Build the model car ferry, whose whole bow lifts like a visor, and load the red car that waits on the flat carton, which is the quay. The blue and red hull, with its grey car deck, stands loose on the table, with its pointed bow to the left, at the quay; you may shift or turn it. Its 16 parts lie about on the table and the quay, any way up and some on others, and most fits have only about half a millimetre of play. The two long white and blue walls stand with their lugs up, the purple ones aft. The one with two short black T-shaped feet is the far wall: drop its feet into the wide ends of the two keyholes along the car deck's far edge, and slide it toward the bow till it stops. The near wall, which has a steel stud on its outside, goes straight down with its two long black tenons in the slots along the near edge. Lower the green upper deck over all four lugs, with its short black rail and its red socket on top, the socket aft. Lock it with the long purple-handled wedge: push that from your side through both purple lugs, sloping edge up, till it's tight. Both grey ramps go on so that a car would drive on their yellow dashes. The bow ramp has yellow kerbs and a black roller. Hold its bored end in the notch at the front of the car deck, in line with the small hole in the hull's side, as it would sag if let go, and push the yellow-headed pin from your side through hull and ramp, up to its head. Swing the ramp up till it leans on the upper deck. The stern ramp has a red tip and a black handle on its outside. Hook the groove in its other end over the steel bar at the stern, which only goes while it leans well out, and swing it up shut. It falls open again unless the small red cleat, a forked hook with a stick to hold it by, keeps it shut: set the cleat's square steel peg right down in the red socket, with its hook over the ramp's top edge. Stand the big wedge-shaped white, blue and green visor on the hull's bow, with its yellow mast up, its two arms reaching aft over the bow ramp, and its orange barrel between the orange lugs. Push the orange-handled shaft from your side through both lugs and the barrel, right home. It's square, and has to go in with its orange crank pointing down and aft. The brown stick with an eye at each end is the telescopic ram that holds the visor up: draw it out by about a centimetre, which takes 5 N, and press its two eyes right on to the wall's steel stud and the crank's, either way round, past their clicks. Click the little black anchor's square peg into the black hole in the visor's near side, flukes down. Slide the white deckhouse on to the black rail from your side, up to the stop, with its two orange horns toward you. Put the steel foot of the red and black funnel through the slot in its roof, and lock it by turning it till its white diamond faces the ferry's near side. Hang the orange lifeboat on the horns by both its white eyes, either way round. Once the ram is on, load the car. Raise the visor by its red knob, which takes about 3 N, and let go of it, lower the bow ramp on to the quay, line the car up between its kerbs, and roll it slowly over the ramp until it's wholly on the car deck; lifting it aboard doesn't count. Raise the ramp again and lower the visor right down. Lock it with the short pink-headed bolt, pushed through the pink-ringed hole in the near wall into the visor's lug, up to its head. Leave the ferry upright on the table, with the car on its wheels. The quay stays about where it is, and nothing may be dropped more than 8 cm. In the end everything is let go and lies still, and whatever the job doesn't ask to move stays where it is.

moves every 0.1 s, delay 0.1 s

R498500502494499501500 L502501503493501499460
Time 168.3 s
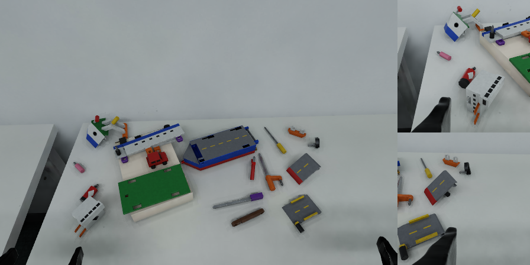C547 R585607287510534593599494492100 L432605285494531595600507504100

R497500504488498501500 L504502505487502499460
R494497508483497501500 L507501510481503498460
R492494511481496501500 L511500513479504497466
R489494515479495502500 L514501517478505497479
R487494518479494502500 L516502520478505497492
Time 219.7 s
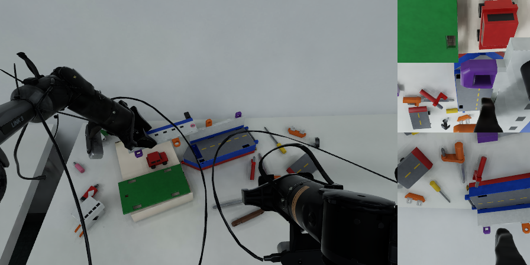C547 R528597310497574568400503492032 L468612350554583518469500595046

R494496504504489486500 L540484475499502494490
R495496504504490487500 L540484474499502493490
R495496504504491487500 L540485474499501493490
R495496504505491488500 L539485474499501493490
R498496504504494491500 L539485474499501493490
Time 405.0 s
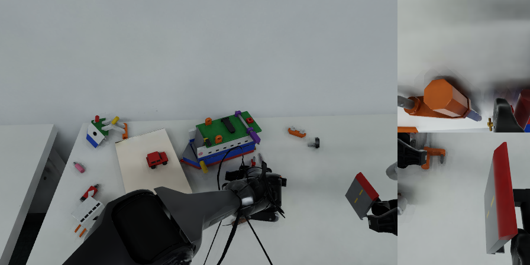C547 R576605301495579561600500508010 L530644345512574566402499518026

L501498503
L501498503
L501498503
L501498503
L501499502
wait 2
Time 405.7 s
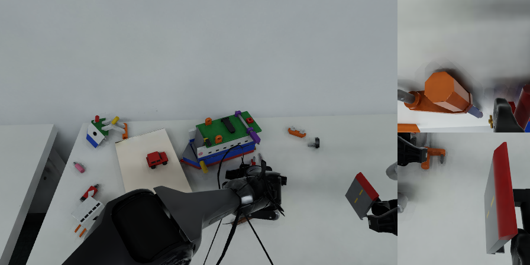C547 R576605301495579561600500508010 L531643346512574566402500518026

hold
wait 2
L500500500501500500473
L500500500501500500473
L500500500500500500487
L499501499500500500492
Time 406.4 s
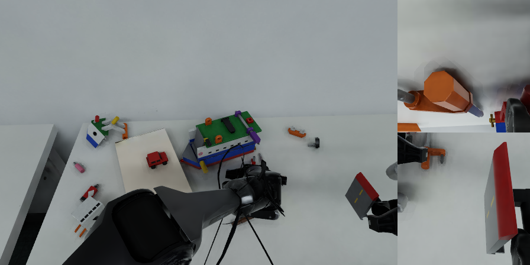C547 R576605301495579561600500508010 L531643346512573567402499519009

L499501499500500500492
L499501499500500500492
hold
hold
hold
hold
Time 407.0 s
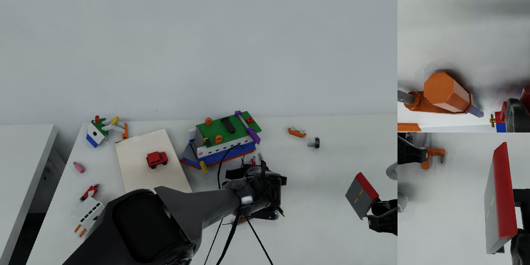C547 R576605301495579561600500508010 L531643346513573567402500519009

R499485500 L498489498499499499492
R499469500500499499491 L496477497498498499492
R498460503499499501491 L489474494496493496492
R498459504498499502491 L483473491494489492491
R497469504498499502491 L481480492494488492491
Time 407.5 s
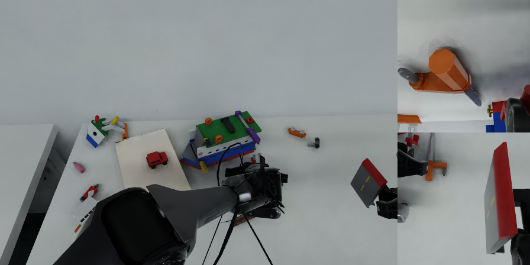C547 R576594303495578562600500508010 L530639345513575565401503517009

R494483513497498506491 L477485491493485491491
R491495522497498509491 L473488490492482489491
R488509531496496511491 L472488489492481489491
R486517535498496513491 L474488489493481489491
R487518534499496512491 L479489491494484490491
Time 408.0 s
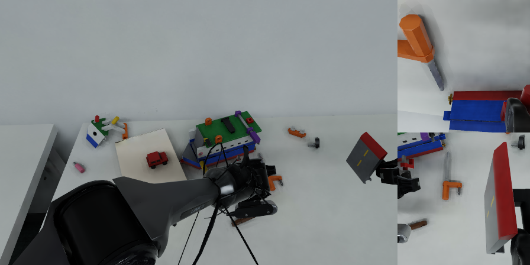C547 R572589313483578560599512511010 L520633340510580560402517493009

R487519535500497512491 L479489491494484490491
R487520535500497512491 L479489490494484490491
R489518532500497511491 L481490491495485491491
R489518533500497511491 L481490491495485491491
R488519534500497512491 L480490491495484491491
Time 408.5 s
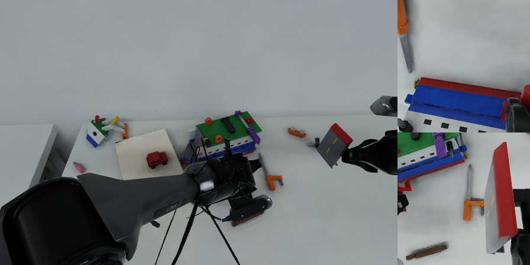C547 R567598326468576557595528515010 L512631336508583556407527473009

R488518532500497511491 L481490492495485491491
R488518533500497511491 L481490492495484491491
R487518534500497512491 L481491491495484491491
R487519535500496512491 L481491491496484491491
R486520535499496513491 L481491491496484491491
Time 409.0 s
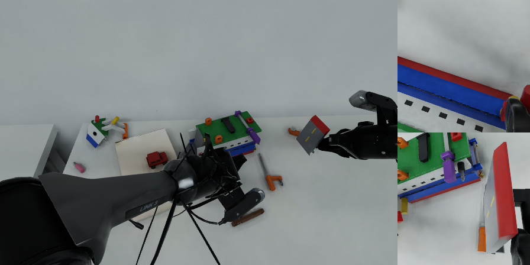C547 R563607341456570556589542517010 L504628332506585552418534454009

R485520534499495514491 L481491491496484491491
R483519533499495514491 L482491491496484491491
R482519533499495515491 L482490491496484491491
R481518533500494515491 L482490491496484490491
R481517532500494515491 L482491491496484490491
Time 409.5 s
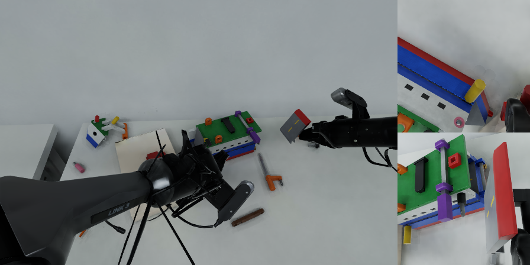C547 R559617357443562554580556519010 L497625329505587549433540437009

R480516531500494514491 L482491491496484491491
R478516531499494514491 L483492491496484491491
R476516530499494513491 L483492491496484491491
R470516525500495510491 L482491490496483490491
R463517521500496508491 L480490489496481489491
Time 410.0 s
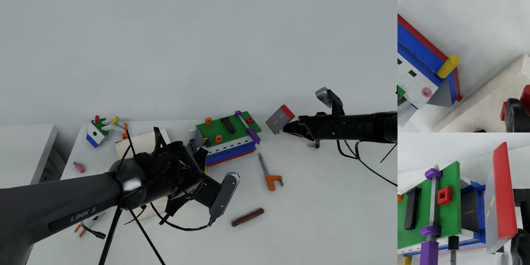C547 R554626372433554552571567522010 L489623325505589546452543423009

R466512513499497506491 L484491491497484491491
R473512507500497504491 L482491491497483490491
R481514503500498502491 L480491490496481489491
R487509500 L477490488496478488491
R490504499 L477489488496477487491
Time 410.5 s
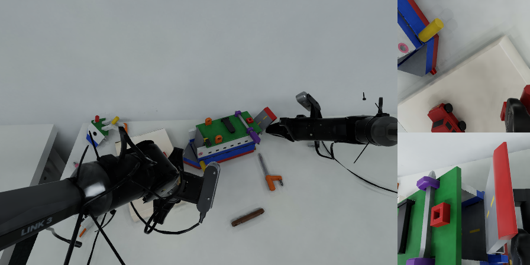C547 R546633376431552550568570522010 L481620321506590544477544413009

R492499498 L477489488496477486491
R493497498501498502491 L477490488497477486491
R493497497500498502491 L478490488497477486491
R493497497500498502491 L479489489498476486491
R493498497500498502491 L480489490498477486491
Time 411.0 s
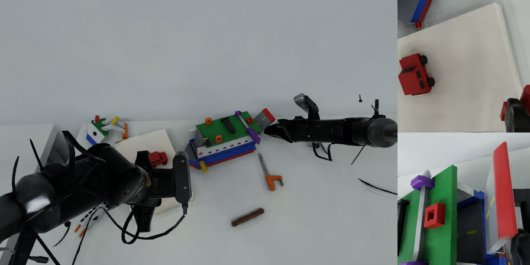C547 R545633376431552551568569522010 L470616316507590542512541410009

R494498497 L480489489498477486491
R496498497 L481490489499477486491
R498499498 L481490489499477486491
L481490490500477486491
L481489491500477486491
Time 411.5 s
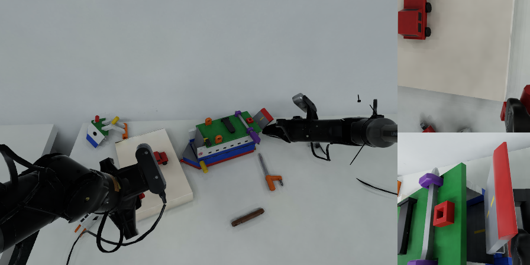C547 R544633375430550550567570523010 L461613312509590543546535418009

L482489491501477485491
L482489492501477485491
L482489492501477485491
L482489493502477485491
L483489492503478486491
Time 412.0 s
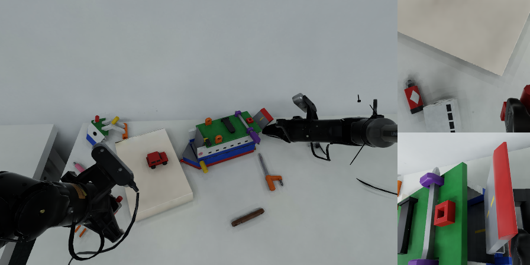C547 R544633375429550550567570523010 L452610308510588547574525438009

L483490492503478486491
L483489493504478486491
L484489494504478486491
L490491497504484489491
L491492498504486490491
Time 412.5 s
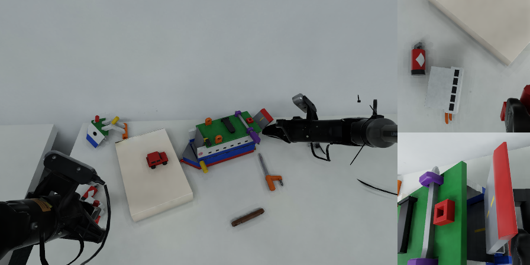C547 R544633375429551550567571523010 L445607304509585553591515460009

L492492498504488491491
L492491499504488492491
L494491500504490493491
L494492500504490493491
L494493500504491493491
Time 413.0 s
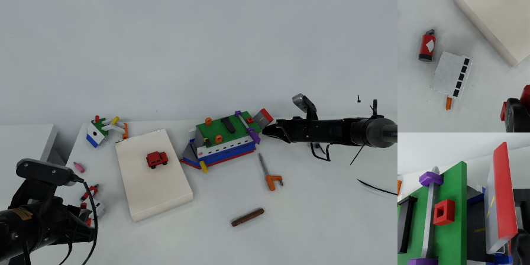C547 R544633375429551550567571523010 L441606302508582557597507476009

L494493500504490493491
L495492501504491494491
L497493502503494496491
L499494503503497497491
L501495503502498498491
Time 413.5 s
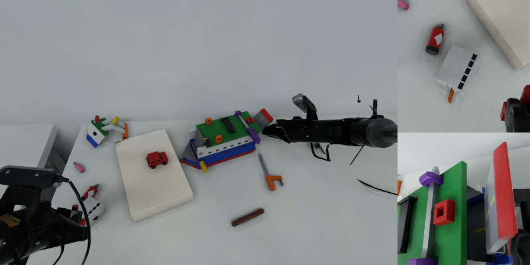C547 R544633375429551550567571523010 L438605301507581559599502486009

L501495503502499498491
L501494503
L501494503
L501495503
L501496503
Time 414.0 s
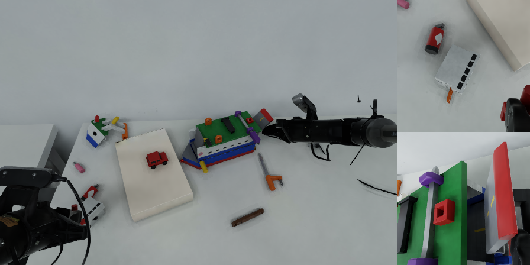C547 R544633375429551550567571523010 L438605301507580559599500487009

L501496503
L500497503
L500498502
hold
hold
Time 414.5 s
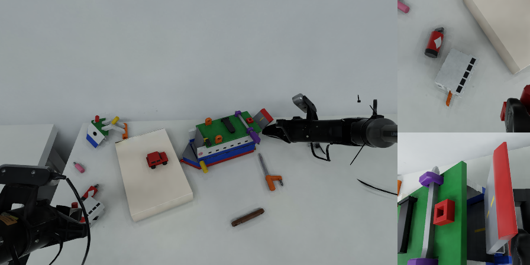C547 R544633375429551550567571523010 L439604301508579560599500487009

hold
R499502499
R498504499
R498505499
R498505499
R498504499
R498504499
R498504499
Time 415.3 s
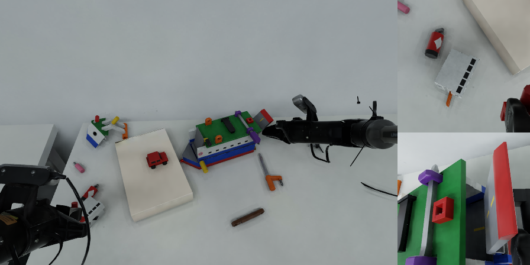C547 R544633375429550550567570524010 L439604301508579560599500487009

R498504499
R498504499
R498503500
R499502500
hold
hold
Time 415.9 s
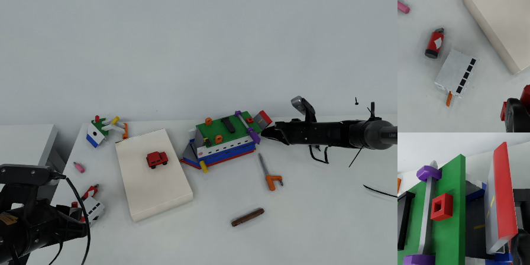C547 R543634375429550549567571523010 L439604301508579560599500487009

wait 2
R501500502
R502500502
R502499502
R502499502
R502498502
R502498502
R502498502
R501498502
R501499501
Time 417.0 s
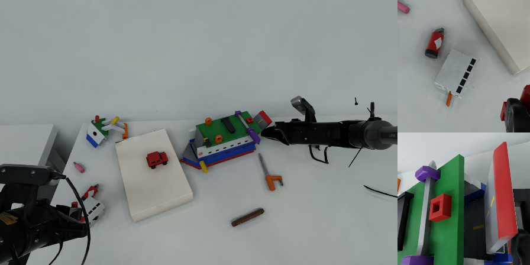C547 R543634375429550550567571523010 L439604301508579560599500487009

hold
hold
hold
R501500500
R501499500501501499491
R501501500
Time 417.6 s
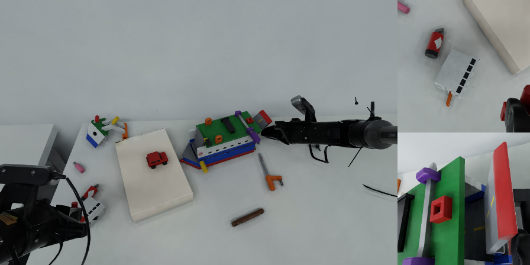C547 R543634375429550550567571523010 L439604301508579560599500487009

R501503500
R501503500
R500503499
R500505499
R500506499
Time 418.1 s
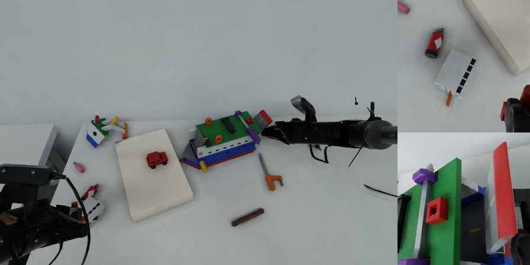C547 R543635376430551551568570524010 L439604301508579560599500487009

R500505498
R500504498
R500504498
R500504498
R500504498
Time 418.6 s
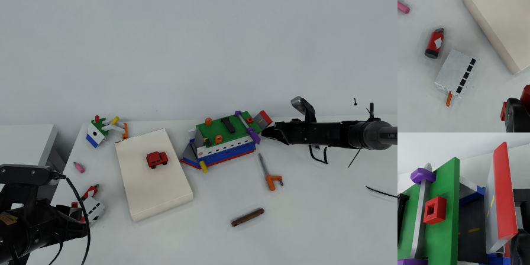C547 R544635376430550551568570524010 L439604302508579560599500487009

R500504498
R500503499
R500503499
R500503499
R500503499
R500503499
R500502499
R500502499
R500502499
R500502499
R500502499
R500502499
R500502499
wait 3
R500503499
R500504499
R500506500
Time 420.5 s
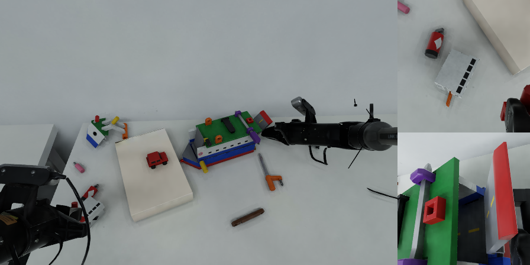C547 R543635375430550551567570523010 L439604302508579560599500487009

R500507500
R500508500
R500509500
R501508500
R501508500
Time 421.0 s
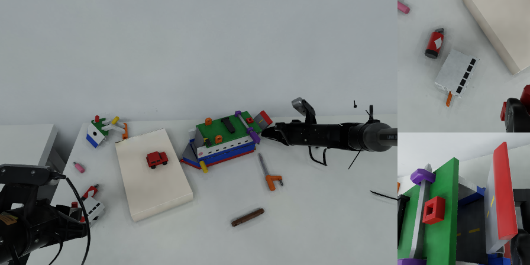C547 R543635376429548552566571524010 L439604302508579560599500487009

R501508500
R501508500
R501508500
R501508499
R501508499
R501508500
R501507500
R501507500
R501505500
R501502500499500499491
R501500500
R500498500500500500491
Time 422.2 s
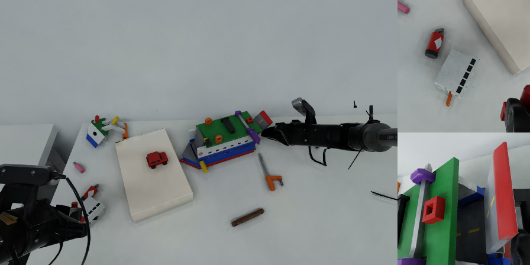C547 R543635376429548552566571524010 L439604302508579560599500487009

R500497498499499499491
R499496497498498497491
R499496497499499497491
R499497498500499497491
R499494500
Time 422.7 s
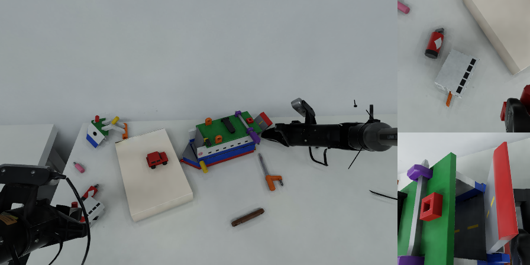C547 R543636375429550550567571523010 L439604302508579560599500487009

R499494500
R499494500
R499494500
R499495500
R499495500
R499495500
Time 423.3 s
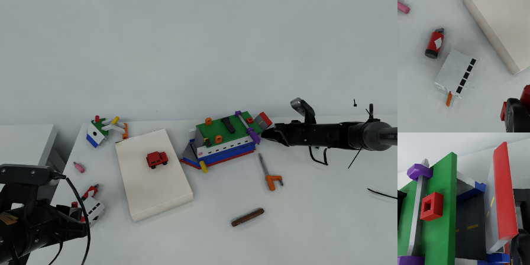C547 R543636375430551550568570523010 L439604302508579560599500487009

R499496500
R499496500
R499496500
R499496500
R499497500
R499497500
R499497500
R499497500
R499497500
R500497500
R499498500
R499498500
R500498500
R500498500
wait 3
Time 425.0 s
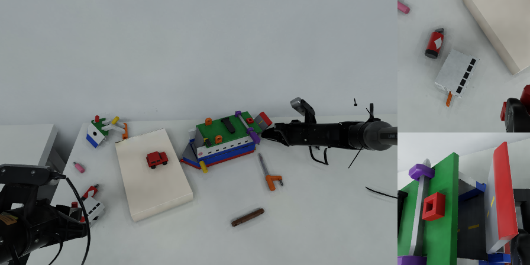C547 R543636375430551550568570523010 L439604302508579560599500487009

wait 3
R500499500
R499498500500500501491
R499500500
R500502500
R502505501
R503507503
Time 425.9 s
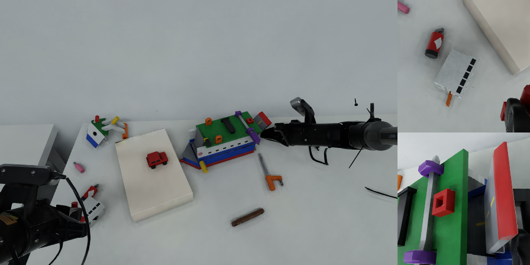C547 R542635374428550548566571525010 L439604302508579560599500487009

R503507503
R503506504
R503506504
R503506504
R504506504
R503505504
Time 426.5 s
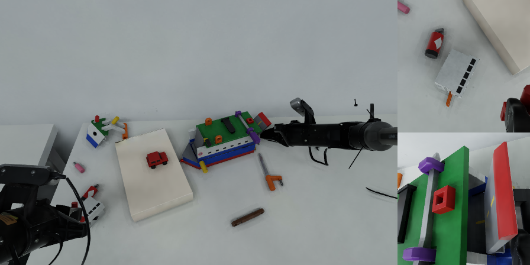C547 R542635373428550548566571525010 L439604302508579560599500487009

R503505503
R503505503
R503504502
R502503501
R502503501
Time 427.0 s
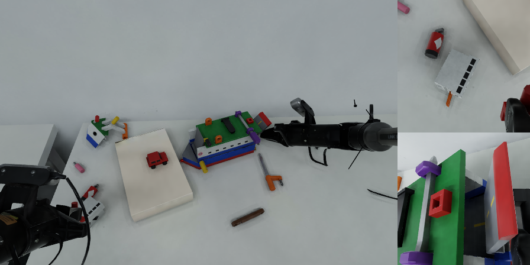C547 R542635374429550549566571524010 L439604302508579560599500487009

R502503501
R502503501
R502503500
R501503500
R498498499
R498496499
R498496499
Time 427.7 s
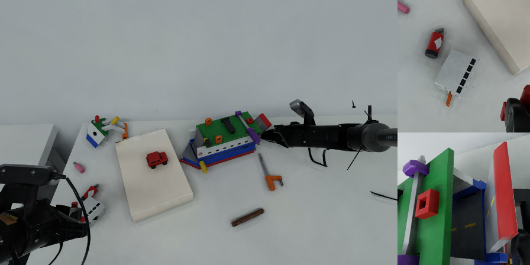C547 R543637374430551550568570523010 L439604302508579560599500487009

R498496499
R498496499
R498497499
R498497499
R498497499
R498497499
R499497499
R499499500499500501491
R500501500
R499502500
R499505500
R500505500
R500504501
R500504501
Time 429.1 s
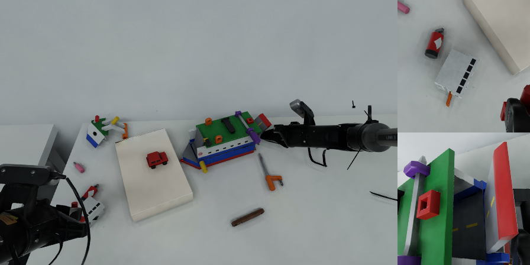C547 R543637374430551550567571522010 L439604302508579560599500487009

R500504500
R500504500
R500504501
R501504501
R501503501
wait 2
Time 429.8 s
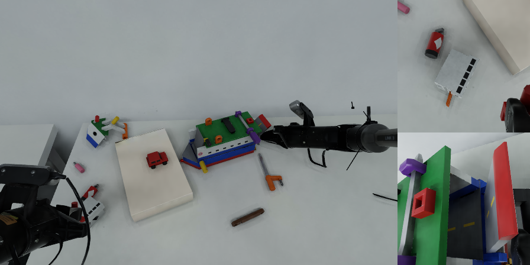C547 R543638374430551549567571523010 L439604302508579560599500487009

hold
R502500501
R504500501500501499491
R502498501503501493491
R500496500505501486491
R501494500507502480491
R501494500508502477491
R501494500508502477491
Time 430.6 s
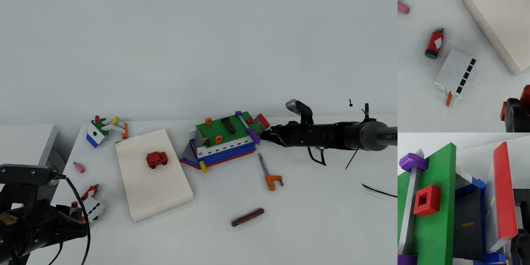C547 R543637375438558553577558526010 L439604302508579560599500487009

R500494499508502477491
R500494499508502477491
R500494499508502477491
R500494499508502478491
R500494499507502480491
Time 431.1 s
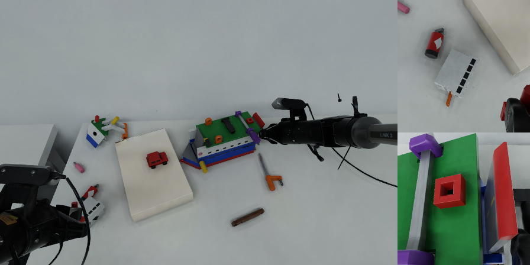C547 R542635374457568560590529531010 L439604302508579560599500487009

R500496499505501486491
R501497500503501492491
R502498500501502497491
R502498500
R502499500
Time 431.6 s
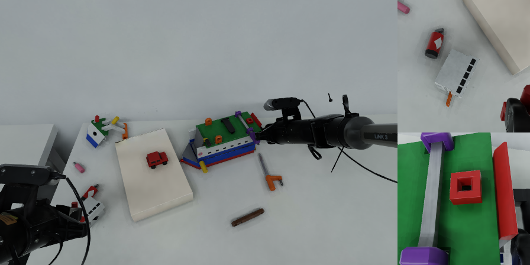C547 R542634374464570562593519532010 L439604302508579560599500487009

R501498500
hold
hold
hold
hold
hold
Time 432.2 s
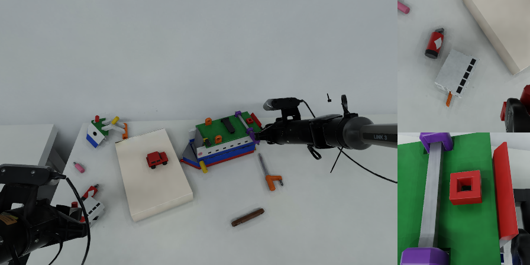C547 R542634374465570563593518531010 L439604302508579560599500487009

hold
hold
L506488505499503499491
L513477510497506498491
L523480517495511497491
L532494520492515496491
